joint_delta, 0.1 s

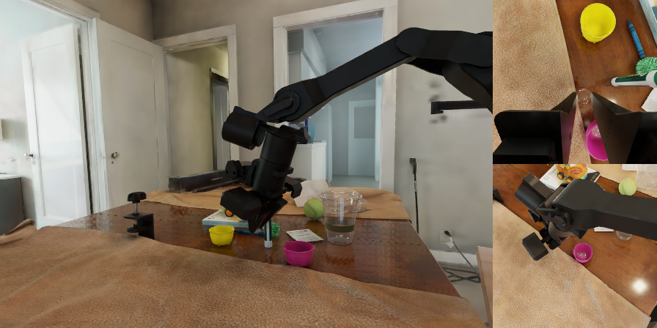R joints 16 125 102 -46 9 16, 490 108 73, 37 -7 -93, -5 -100 5, 15. Camera 189 541 239, 59 -80 -8, -80 -59 -3

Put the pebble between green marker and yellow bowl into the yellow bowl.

R499503504500502497488
